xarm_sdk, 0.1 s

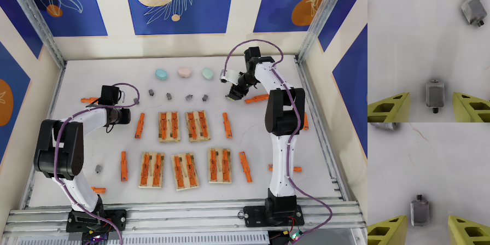R 517 -220 41, 23 36 -90, 93 -35 9, 37. L 409 258 36, 50 -2 -87, -3 -100 0, 36. Camera -178 -4 954, 51 0 -86, -3 -100 -2
right.set_servo_cartesian([517.3, -220.1, 40.5, 174.0, -24.6, 72.2])
right.set_gripper_position(337)
left.set_servo_cartesian([409.1, 258.0, 35.6, 179.9, -30.0, -1.8])
left.set_gripper_position(332)

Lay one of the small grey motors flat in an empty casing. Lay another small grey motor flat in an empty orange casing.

right.set_servo_cartesian([513.7, -216.7, 37.3, 174.8, -24.5, 72.5])
right.set_gripper_position(328)
left.set_servo_cartesian([409.1, 258.1, 35.5, 180.0, -30.0, -1.8])
left.set_gripper_position(331)
